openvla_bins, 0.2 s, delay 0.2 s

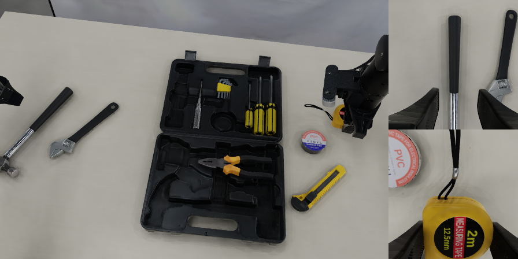R 336 -29 801, 1 43 90, 27 -87 41, 57. L -374 -70 746, 34 29 90, 84 33 -42, 37. Camera 715, 0 -53 -85

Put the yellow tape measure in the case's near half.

128 126 126 130 129 129 41 128 128 128 128 128 128 97
